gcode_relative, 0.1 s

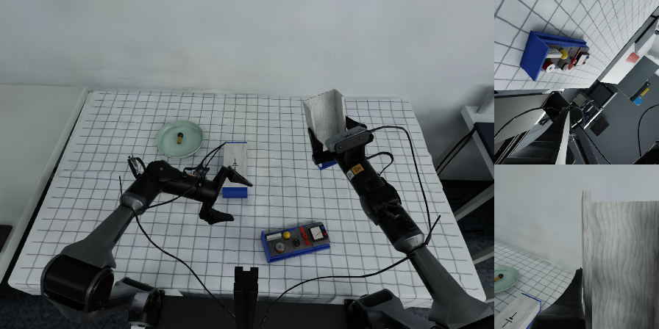R 358 -158 373, 93 37 -4, 37 -90 21, 82. L 222 54 226, 4 -84 -54, 62 -41 67, 99. Camera -133 21 928, 55 2 -83, 5 -100 1

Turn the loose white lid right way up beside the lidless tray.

T1 G91 G1 X-7.6 Y9.9 Z-4.4 A-1.0 B-1.7 C2.2 S70.4
T2 G91 G1 X0.9 Y-4.8 Z0.4 A-1.3 B2.5 C0.8 S99.7
